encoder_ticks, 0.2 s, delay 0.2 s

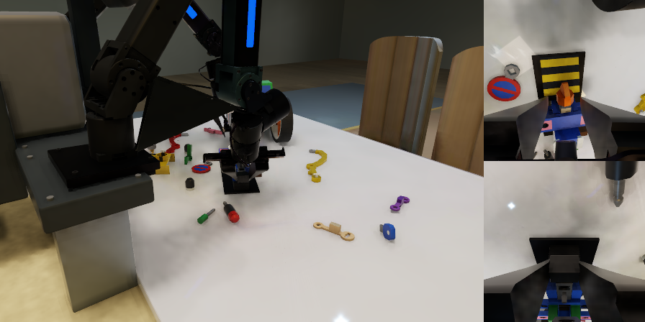R joints 4 125 35 21 -23 -52, 298 -161 50, 27 43 -86, -85 52 -1, 26. L joints -23 135 89 -32 15 97, 399 22 93, 3 -29 -96, 84 -51 18, 37. Camera -146 -737 383, 56 74 -37, 79 -61 0
2093,3473,2445,2288,1782,1457,26,1781,3587,3058,1688,2220,3146,37

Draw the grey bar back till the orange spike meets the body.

2065,3466,2429,2283,1775,1424,14,1781,3587,3058,1689,2223,3148,37
